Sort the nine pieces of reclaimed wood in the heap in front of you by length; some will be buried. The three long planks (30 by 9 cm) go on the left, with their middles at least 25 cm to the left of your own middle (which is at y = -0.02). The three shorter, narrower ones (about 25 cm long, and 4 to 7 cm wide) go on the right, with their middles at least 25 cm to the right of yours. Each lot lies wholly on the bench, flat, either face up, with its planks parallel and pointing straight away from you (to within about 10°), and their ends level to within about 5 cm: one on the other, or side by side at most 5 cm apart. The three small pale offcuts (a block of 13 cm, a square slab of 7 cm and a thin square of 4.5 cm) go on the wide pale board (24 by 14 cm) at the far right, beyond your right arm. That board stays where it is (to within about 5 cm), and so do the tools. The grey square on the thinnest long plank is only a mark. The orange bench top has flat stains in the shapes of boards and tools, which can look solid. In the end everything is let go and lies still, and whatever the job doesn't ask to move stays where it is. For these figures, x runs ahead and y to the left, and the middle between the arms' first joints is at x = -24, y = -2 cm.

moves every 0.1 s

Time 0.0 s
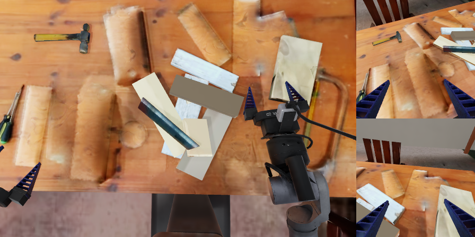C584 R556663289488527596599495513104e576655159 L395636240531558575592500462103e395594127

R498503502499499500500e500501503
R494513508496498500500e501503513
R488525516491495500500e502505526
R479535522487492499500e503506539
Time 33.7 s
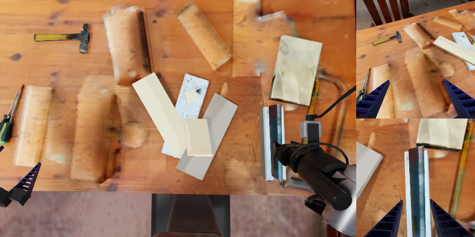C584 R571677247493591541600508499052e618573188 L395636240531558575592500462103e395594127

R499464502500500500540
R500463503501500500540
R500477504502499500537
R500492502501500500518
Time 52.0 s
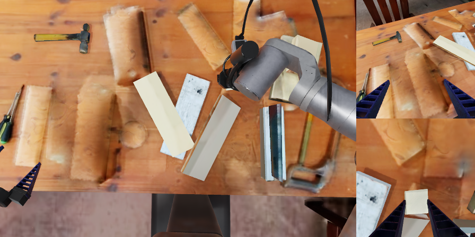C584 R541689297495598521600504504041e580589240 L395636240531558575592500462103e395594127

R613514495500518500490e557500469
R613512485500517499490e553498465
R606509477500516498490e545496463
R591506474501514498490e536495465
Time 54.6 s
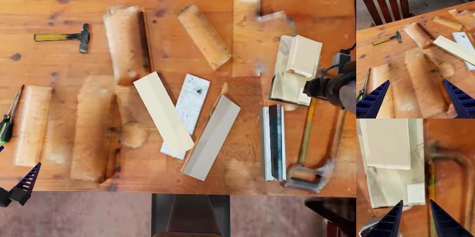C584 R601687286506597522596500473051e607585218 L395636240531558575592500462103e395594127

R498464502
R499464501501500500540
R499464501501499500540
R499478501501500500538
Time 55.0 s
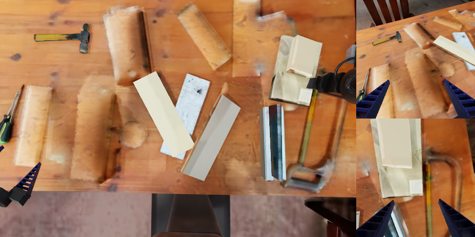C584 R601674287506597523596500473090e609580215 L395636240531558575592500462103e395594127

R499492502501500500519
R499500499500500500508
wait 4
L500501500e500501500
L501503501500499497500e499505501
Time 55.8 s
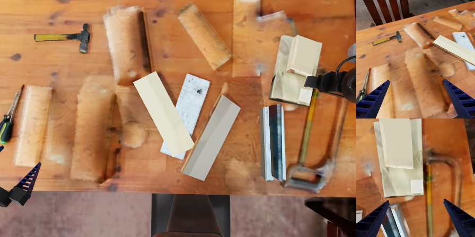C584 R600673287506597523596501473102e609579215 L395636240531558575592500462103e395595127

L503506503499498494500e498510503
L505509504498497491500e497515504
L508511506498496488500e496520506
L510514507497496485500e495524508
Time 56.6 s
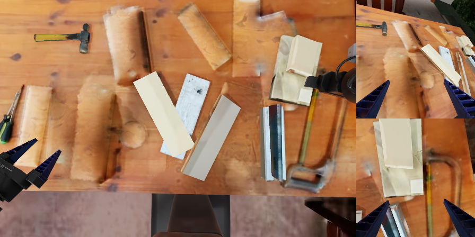C584 R600673287506597523596501473102e609579215 L405648247547550572586457474103e392614136

L537523518490499477500e497537527
L544524519488501477500e497537532
L550522520487504477500e498537537
L556521519485506478500e500535542
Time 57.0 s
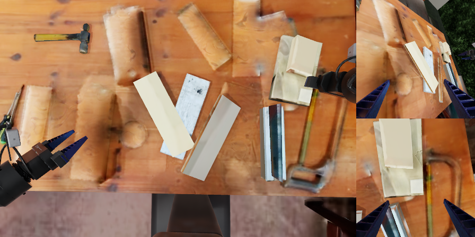C584 R600673287506597523596501473102e609579215 L424658254565544562566427483103e391628149

L562520518483507480500e502532546
L567518515481509483500e504529549
L570516511480511486500e507526553
L571513507479513489500e509521556
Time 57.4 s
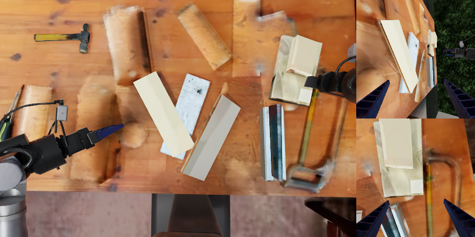C584 R600673287506597523596501473102e609579215 L451666260581542541546411500103e392640169

L571512502479514493500e511516559
L568512498479514498500e513510559
L564512494479515503500e516505560
L557513491480514508500e518499560
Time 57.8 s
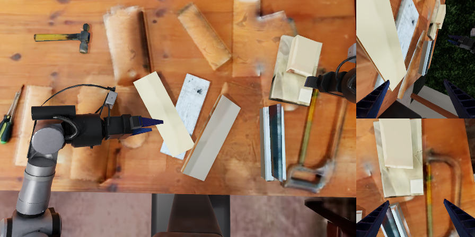C584 R600673287506597523596501473102e609579215 L477671259586549510547414520103e398643193

L549514489482513512500e519494557
L540516487484512516500e520489554
L530517489486509520500e521484551
L520517492489507522500e522480548
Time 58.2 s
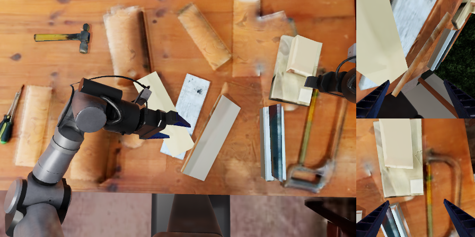C584 R600673287506597523596501473102e609579215 L492678254572568485569434531103e405638215

L511517496492505524500e523477544
L503516502495503526500e523475540
L496514507498501526500e523473536
L490511511501498526500e521472530
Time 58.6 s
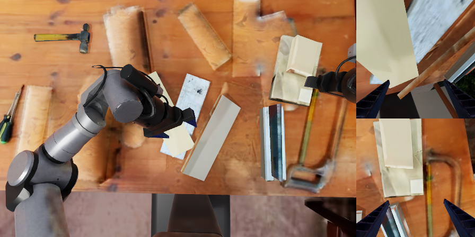C584 R600673287506597523596501473102e609579215 L492685256542588478588466534103e414628230

L485508515503496525500e519472526
L483504519505496523500e518473522
L481502521506495521500e517474518
L482499521507495519500e515476515
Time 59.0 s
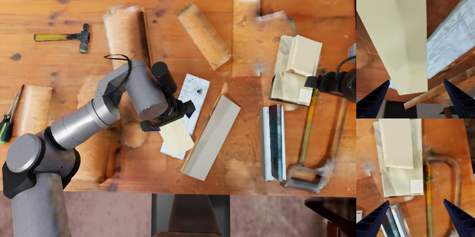C584 R600673287506597523596501473102e609579215 L485686263514598486592493539103e421618239

L482496521507495516500e513479512
L484494519507495513500e511482509
L486495516506495511500e508485507
L490496512505497508500e507489505
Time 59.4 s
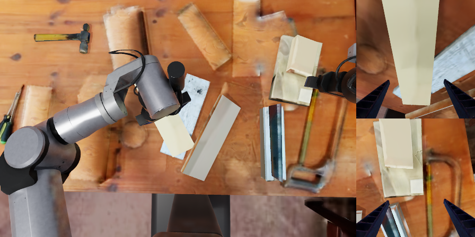C584 R600673287506597523596501473102e609579215 L479684270497600495589505545103e425611243

L494497507503498505500e504494503
L498499502e502498501
hold
hold
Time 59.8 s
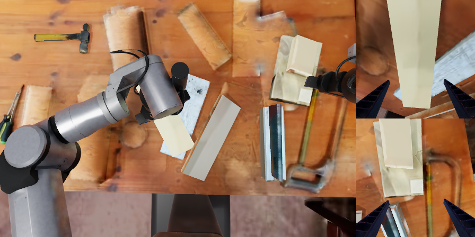C584 R600673287506597523596501473102e609579215 L478684271494600497588507547103e426610243

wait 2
L499506500502500498500
L498511498503500496500
L498511496502501497500
L499512496502501498500
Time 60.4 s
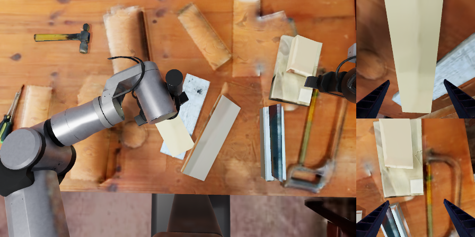C584 R600673287506597523596501473102e609579215 L478687271497600501588502547103e422612242

L500514497502500498500e491501497
L498516496502500498500e491502496
L499509498
L499510498
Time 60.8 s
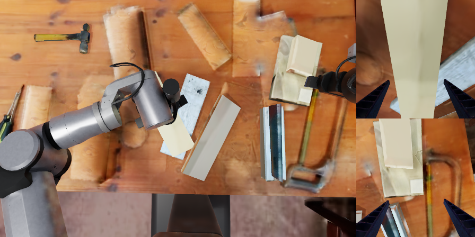C584 R600673287506597523596501473102e609579215 L477692270499600503589499546103e420613240

L500513500
L500514499
L500510499
L500507499
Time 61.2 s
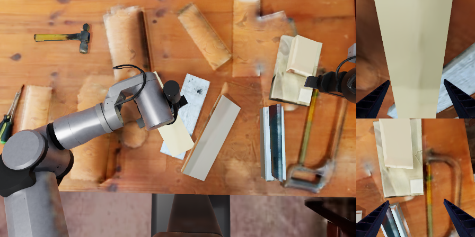C584 R600673287506597523596501473102e609579215 L477696270499600503588499547103e421615240

L500504499500500499460
L500502499500500499460
L499501499499500500460
L499501499499500500460
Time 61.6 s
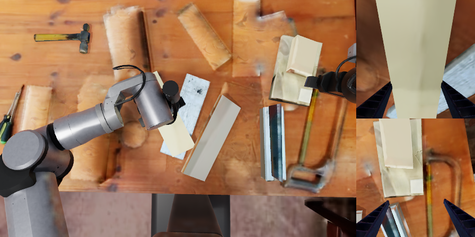C584 R600673287506597523596501473102e609579215 L478697270500600503588498547088e420615240

L499501499500500500460
L499501499500500500460
L495500500
L491499501
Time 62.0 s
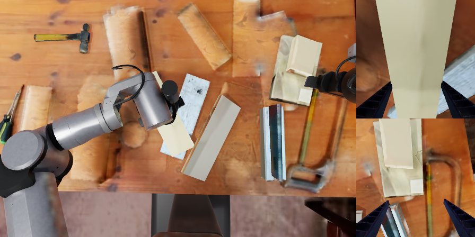C584 R600673287506597523596501473102e609579215 L476697271500600503588499547088e419615240

L487498502
L487496502
L491496501
L489490501
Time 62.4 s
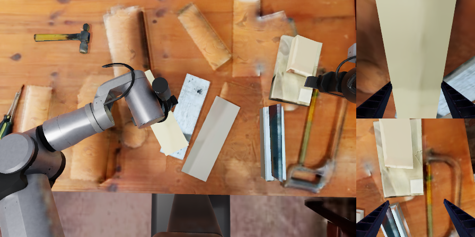C584 R600673287506597523596501473102e609579215 L471695271500600503588499547088e415613238

L485484501
L480478502
L480475501
L489483502
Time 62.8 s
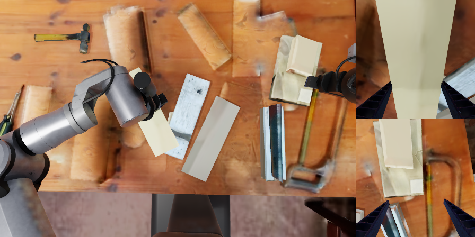C584 R600673287506597523596501473102e609579215 L463688271500600503588499547088e409609237

L498494501
L502499499
hold
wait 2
L498500500500501500490e499499499
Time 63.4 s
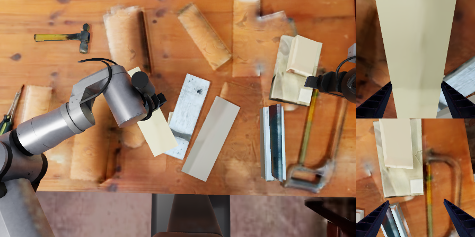C584 R600673287506597523596501473102e609579215 L463687271500600503588499547088e408608236

L491503501500504500490e495498498
L482506501499508500490e489497495
L473510499498510500490e485495492
L465512499499512500490e481493489
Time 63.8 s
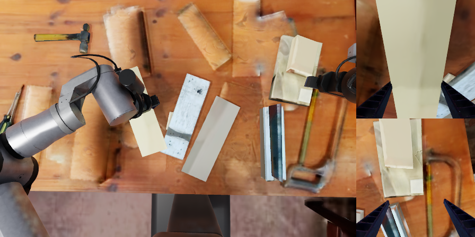C584 R600673287506597523596501473102e609579215 L455689272501600502594498534088e404606234

L459513499499513501490e479492487
L458512497499514501490e480492486
L457511496499514500490e480491485
L457511495499513500490e481490485
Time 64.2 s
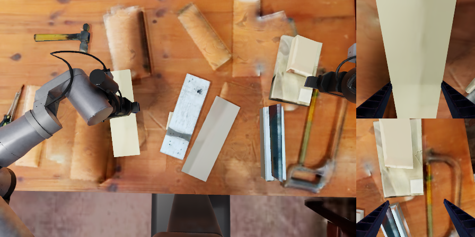C584 R600673287506597523596501473102e609579215 L439693271501600501599498513088e396603228

L460509495499511501490e484491486
L466507495500510501490e487493488
L474505496500507500490e489494490
L484504496499504500490e494496494
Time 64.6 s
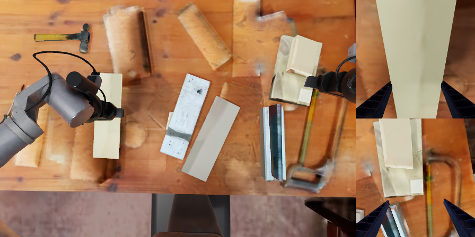C584 R600673287506597523596501473102e609579215 L427696269501600501600499500088e391600223

L493502499e498499498
L497501500
hold
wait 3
L499506500
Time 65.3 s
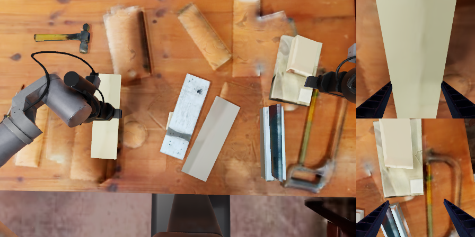C584 R600673287506597523596500473102e609579215 L425696269501600500600499499088e390600223

L499512499501499499490
L500512498
L500511497
L501512499
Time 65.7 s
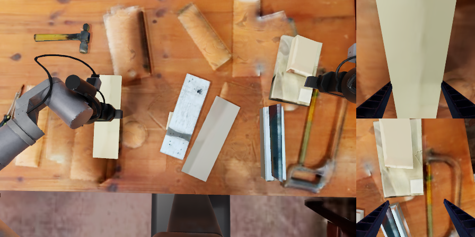C584 R600673287506597523596500473102e609579215 L426701268502600501600498500088e390602223

L500511499
L499508499
L500504500500500500516
L500502499500500500516
